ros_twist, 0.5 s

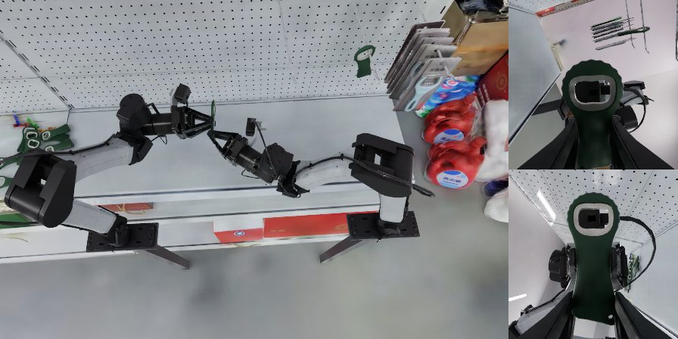R 209 92 232, 56 81 14, 24 0 -97, 35. L 249 103 241, 1 -100 0, -26 0 97, 30. Camera -187 -3 928, 39 -1 -92, -4 -100 -1

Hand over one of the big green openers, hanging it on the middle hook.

right_twist: {linear: {x: 0.001, y: -0.002, z: 0.000}, angular: {x: 0.01, y: 0.00, z: 0.00}}
right_gripper: {position: 0.000}
left_twist: {linear: {x: 0.000, y: 0.000, z: 0.001}, angular: {x: 0.00, y: 0.00, z: 0.00}}
left_gripper: {position: 0.053}
